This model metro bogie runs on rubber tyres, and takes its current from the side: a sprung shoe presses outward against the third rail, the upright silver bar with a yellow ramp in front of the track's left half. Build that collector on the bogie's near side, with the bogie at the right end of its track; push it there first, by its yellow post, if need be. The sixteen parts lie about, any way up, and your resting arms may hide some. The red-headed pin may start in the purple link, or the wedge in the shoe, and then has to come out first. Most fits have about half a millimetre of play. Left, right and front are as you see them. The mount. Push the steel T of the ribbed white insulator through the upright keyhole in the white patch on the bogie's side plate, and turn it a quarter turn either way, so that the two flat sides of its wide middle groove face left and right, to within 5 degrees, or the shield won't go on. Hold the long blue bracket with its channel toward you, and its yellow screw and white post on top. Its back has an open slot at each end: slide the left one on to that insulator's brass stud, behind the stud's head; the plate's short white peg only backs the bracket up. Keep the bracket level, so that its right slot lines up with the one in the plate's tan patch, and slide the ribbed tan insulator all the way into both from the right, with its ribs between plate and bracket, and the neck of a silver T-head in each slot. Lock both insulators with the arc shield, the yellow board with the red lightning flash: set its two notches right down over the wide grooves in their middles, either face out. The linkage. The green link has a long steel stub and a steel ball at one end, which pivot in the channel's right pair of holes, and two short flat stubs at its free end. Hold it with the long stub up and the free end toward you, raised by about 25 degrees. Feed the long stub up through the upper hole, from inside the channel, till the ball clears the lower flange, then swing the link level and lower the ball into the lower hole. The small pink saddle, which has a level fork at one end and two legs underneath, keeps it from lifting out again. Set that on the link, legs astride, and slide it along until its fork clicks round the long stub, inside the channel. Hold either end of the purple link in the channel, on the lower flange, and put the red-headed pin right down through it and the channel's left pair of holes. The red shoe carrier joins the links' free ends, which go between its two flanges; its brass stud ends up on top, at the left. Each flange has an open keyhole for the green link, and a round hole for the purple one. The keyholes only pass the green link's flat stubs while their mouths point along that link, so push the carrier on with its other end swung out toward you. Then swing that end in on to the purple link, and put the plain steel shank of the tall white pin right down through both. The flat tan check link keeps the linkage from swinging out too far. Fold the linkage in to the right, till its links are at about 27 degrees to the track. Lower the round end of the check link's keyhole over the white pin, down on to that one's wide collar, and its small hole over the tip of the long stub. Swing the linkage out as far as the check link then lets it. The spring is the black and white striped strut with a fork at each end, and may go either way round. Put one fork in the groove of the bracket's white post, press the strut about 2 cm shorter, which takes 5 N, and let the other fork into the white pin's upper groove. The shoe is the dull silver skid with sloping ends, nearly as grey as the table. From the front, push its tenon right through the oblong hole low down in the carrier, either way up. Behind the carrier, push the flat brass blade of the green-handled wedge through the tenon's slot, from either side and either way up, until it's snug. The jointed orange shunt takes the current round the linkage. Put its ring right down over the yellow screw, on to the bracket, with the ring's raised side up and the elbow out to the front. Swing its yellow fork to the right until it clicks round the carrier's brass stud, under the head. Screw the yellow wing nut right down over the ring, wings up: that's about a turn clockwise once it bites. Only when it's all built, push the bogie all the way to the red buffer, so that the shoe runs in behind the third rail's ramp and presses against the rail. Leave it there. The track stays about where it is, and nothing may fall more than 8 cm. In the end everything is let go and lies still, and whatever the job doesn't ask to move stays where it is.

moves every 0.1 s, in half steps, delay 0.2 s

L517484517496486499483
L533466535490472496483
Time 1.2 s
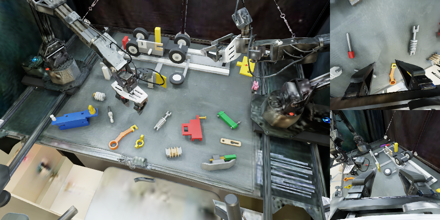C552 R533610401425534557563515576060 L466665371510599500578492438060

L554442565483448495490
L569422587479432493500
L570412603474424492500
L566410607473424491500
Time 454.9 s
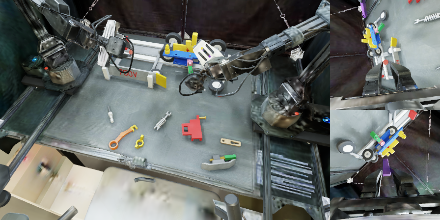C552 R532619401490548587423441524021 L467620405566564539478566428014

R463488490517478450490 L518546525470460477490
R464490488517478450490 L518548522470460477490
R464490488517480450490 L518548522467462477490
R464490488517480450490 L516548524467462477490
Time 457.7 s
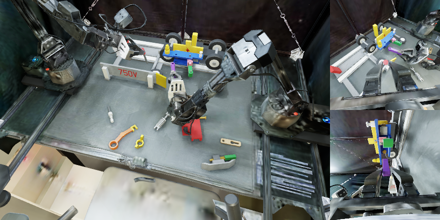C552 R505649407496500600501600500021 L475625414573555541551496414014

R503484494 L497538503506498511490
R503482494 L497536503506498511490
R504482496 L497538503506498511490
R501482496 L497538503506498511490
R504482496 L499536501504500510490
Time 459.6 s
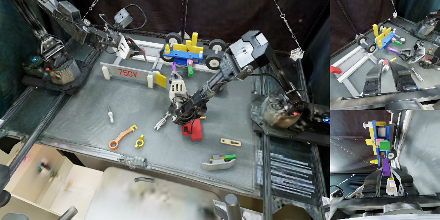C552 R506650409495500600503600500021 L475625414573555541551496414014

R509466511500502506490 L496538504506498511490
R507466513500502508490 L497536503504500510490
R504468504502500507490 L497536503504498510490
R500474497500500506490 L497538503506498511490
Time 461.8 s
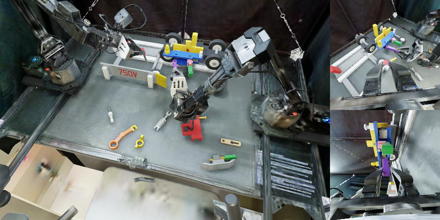C552 R507649412495500600503600500021 L475625414573555541551496414014

R501474496500500506490 L497536503504500510490
R503474497 L499536504504498510490
R501474496 L497536503506498511490
R501474496500502506490 L496536504506498511490
R501474496 L497536503504498510490
R501474496 L499536504507498510490
R503474497 L499536504504498510490
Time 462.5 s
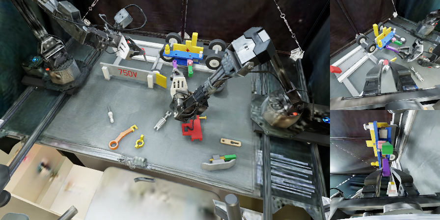C552 R507649412495500600503600500021 L475625414573555541551496414014

R503474497 L499536504504498510490
R503474497 L497538503506498511490
R503474497 L497536503504500510490
R506470506500502506490 L497536503504498510490
R510466515502504504490 L497536503504498510490
R513472521502504504490 L497536503504498510490
R513480521501506501490 L497536506506498511490
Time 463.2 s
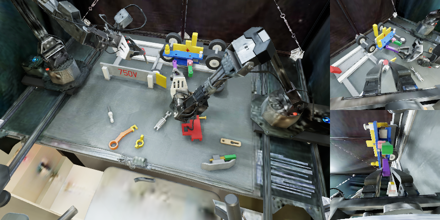C552 R507649412495500600503600500021 L475625414573555541551496414014

R510484515 L497536503504498510490
R509484514 L497536503504500510490
R507486513500502500490 L497536503504500510490
R507484513 L497534503506498511490
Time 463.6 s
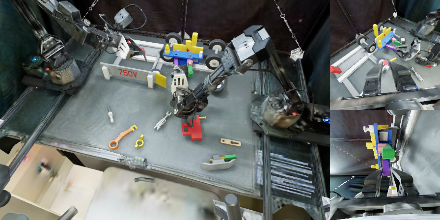C552 R508649416497500600503600500021 L475625414573555541551496414014

R504482504 L497536506506498511490
R498476496502500504490 L497536503504498510490
R500478494 L497534503504498510490
R501478496 L497536503506498511490
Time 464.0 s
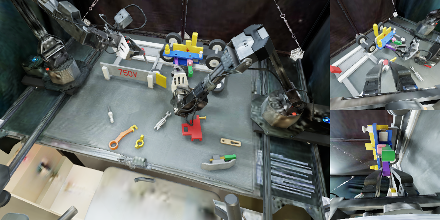C552 R509649417497500600504600500021 L475625414573555541551496414014

R503478497 L497536503506500511490
R503480497 L497534503506500508490
R501480496 L497536503506500511490
R503480497 L499536501504500510490
R503480497 L497536503504498510490
R503482497 L497534503504498510490
R501480496 L497534503504498510490
R503480497 L497536503504498510490
R501478496 L497536503504498510490
R501478496 L497536503506498511490
R501480499 L497534503504498510490
R503480497 L499534504504498510490
R501480496 L497534503504498510490
R503480497 L499536501504500510490
R503480497 L497536503504498510490
R504482498 L497534503504498510490
R503480497 L497536503504498510490
R503480497 L499534504504498510490
R503480497 L497534503504498510490
R501480496 L503516489506500508490
R503480497 L505500474506500508490
R501480499 L502462452507500507490
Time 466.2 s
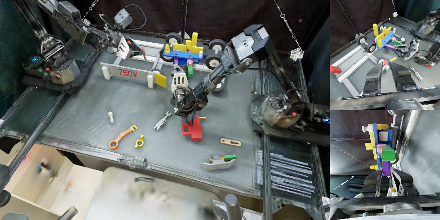C552 R509649417497500600504600500021 L475625414572555541552496414014

R503482497 L496434435504500507490
R503480497 L500428439503492508490
R501480499 L509434450500486508490
R503480497 L534460482497472511490
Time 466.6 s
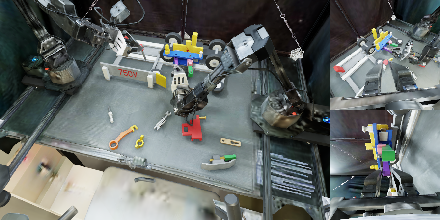C552 R509649417497500600504600500021 L475611405572555542552497415014

R503480497 L554484504496464513490
R503482497 L579510533495452514490
R503480497 L597526551495444514490
R504482498 L604546568493442516490
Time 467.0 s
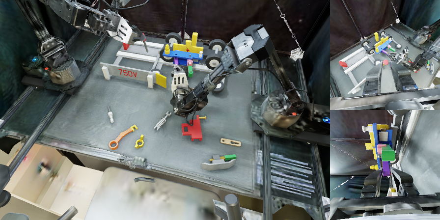C552 R509649417497500600504600500021 L482602405561559553568494427014

R503480497 L601560580492442514490
R503480497 L591574590490442513490
R503480497 L584578594490444510490
R500480497 L564572578493456510490
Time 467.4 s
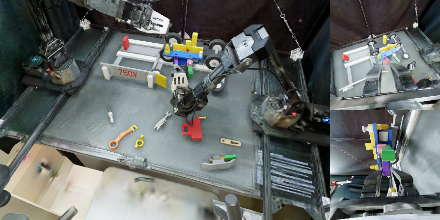C552 R509649417497500600504600500021 L498606418537565566589495455014

R501480496 L545566563493468510490
R501484496 L523556528496484510490
R501486499 L511546505500492508490
R501486499 L507540496500498508490
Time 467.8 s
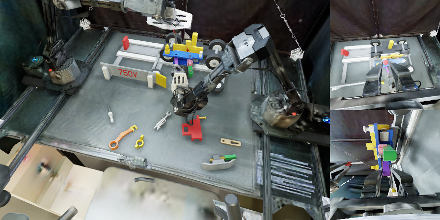C552 R509648417497499600503600501021 L506612430521569569597496475014

R501486499 L506534494502500507490
R503486497 L506534494502500507490
R501488496 L506530494502500507490
R500486497 L506530494502500507490
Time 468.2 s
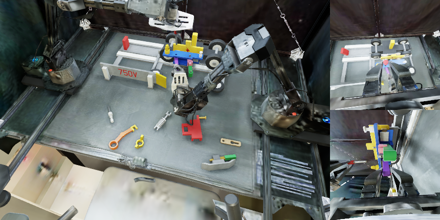C552 R509648417497499600503600501021 L506614430520569570597496476014

R500486497 L506532497502500507490
R501486499 L506530494
R501486499 L506530494
R501488496 L506530494502500507490
R501486496 L506530494
R501488499 L507530496
R501488499 L506530494
R501486499 L506530494502500507490
R501488499 L506532494502500507490
R500486497 L506530494500500506490
R501488499 L506532494
R501486499 L506532494502500507490
R503488497 L506532494502500507490
R503488497 L506530497502500507490
R501490499 L506532494502502507490
R500490497 L504532496502500507490
R501492499 L504532496502500507490
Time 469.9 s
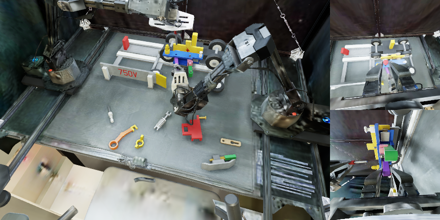C552 R509647417497499600503600501021 L507614430519569569597496476014

R500492497 L506530497
R500490497 L506530494502500507490
R500494497 L504532496502500507490
R500494497 L506530494
R500494497 L506530494
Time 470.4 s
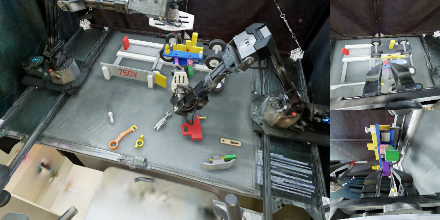C552 R509647417498499600502600501021 L507614430519569570597496476014

R501494499 L506530497
R500496497 L506530494
R500496497 L504532496502500507490
R500494497 L506528494
R499496499 L506532494502502507490
R500496497 L506532494502500507490
R500496497 L504532496502500507490
R500496497 L506530497
R500496497 L506532494502500507490
R501496499 L504546496503500508490
R499496499 L506562494503502511490
L506570494503502511490
L504570493503500511490
L504568493503500511490
L503566494503500511490
L503558494503502511490
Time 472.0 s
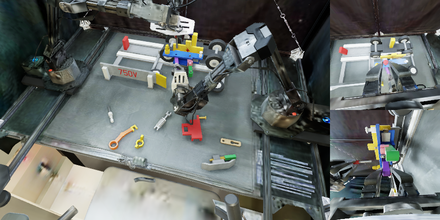C552 R509647417498499600502600501021 L507619430518569570597498476014

R498498496 L501554496503502511490
L501552496504500510490
L501554496503500511490
L500548494502500510490
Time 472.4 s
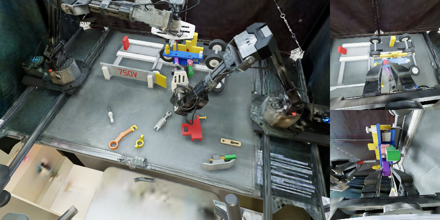C552 R509646417498499600502600501021 L508622430518569570597499476014

L500538494502500507490
L501528496502500504490
L500528494
L498530496502502507490
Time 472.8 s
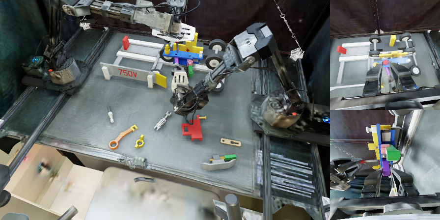C552 R509646417498499600502600501021 L508623430518569570597499476014

L498528496502500507490
L499526499502500507490
L498528496
L498528496
L498528496
L498528496
L498528496
L500526497
L498520496
L499512499
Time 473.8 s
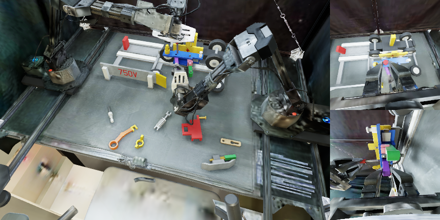C552 R509646417498499600502600501021 L508625429517569570597501476014

L499508501
L499508501
L499510499
L499510499
L499508499
L500508500
L500508500
L500508500
L500508500
L500508500
L499508501
L499506501
L499506499
L499508501
L500508500
L499506501
L499508499
L500508500
L500508500
L499508499
L500508500
L493496504499500499490
L489484509498498496490
L488478510
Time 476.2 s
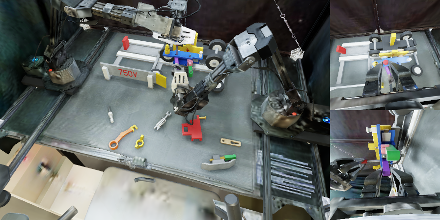C552 R509646416498499600502600501021 L508626429517569571597501476014

L490478510
L499478504497498494490
L504482501497500494490
L504480501498500493490
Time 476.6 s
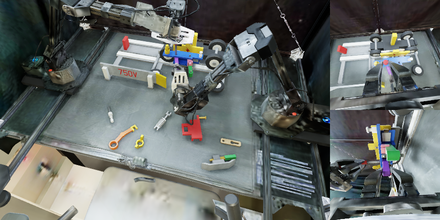C552 R509646416498499600502600501021 L507626429516569570597502476014

L504480501498500493490
L504480504500500494490
L503480506
L503480506
L503480503498500493490
L503480506500498494490
L503480503
L503478506
L504480504498500493490
L504480504498500493490
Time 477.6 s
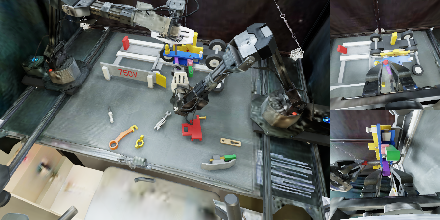C552 R509646416498499600502600501021 L507626429516569570597502476014

L504482504
L502480504
L502480504
L503464508498498490490
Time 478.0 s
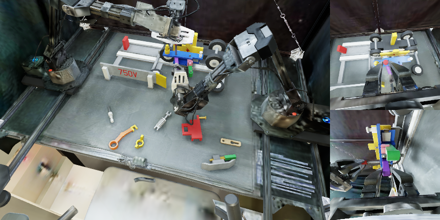C552 R509646416498499600502600501021 L507625429517569570597501476014

L503446511497498486490
L503448511497498486490
L503460508497498489490
L503476508498498493490
L504484507498498496490
L503490506500498497490
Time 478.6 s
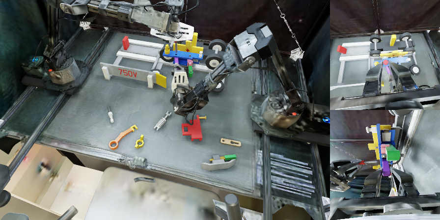C552 R509646416498499600502600501021 L507623429518569570597499476014

L504494504
L504500504501500499490
L504504504
L503504506
L502502504
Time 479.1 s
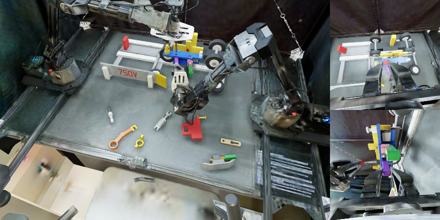C552 R509646416498499600502600501021 L507623429518569570597499476014

L502500504
L502498507
L502500504
L502498504
L502498504
L502498504
L502500504
L502500504
L502500504
L502498507
L502500504
L500500506
L502500504
L502498504
L504498507500498500490
L506498511497498500490
L507502510494496500490
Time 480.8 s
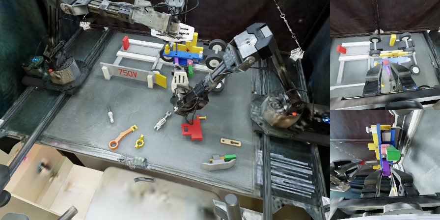C552 R509646416498499600502600501021 L507624429518569570597499476014

L506502508
L502504507499498501490
L500504500500500503490
L499504499
